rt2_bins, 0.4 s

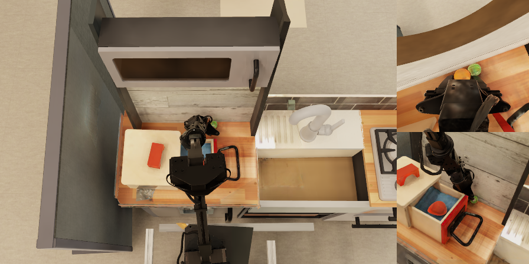R 354 11 25, 36 -13 -93, -32 -95 1, 32. Camera 1 -1 1062, 31 3 -95, 2 -100 -2

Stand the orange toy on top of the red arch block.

0 129 128 129 128 128 128 101
